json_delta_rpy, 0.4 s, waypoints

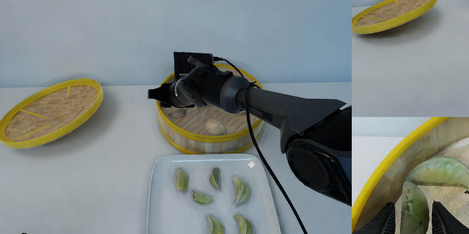R 552 30 41, 63 26 -73, 15 -97 -21, 31. L 171 288 133, 93 -3 -37, -7 -99 -8, 99. Camera 15 8 533, 69 2 -72, -1 -100 -4

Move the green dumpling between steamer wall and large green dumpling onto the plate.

{"right": {"position": {"x": 8.2, "y": -9.9, "z": 2.6}, "rotation": {"roll": -11.8, "pitch": 3.3, "yaw": -0.3}, "grip": 0.40}, "left": {"position": {"x": 0.0, "y": -0.2, "z": 0.0}, "rotation": {"roll": -0.1, "pitch": 0.0, "yaw": 0.0}}}
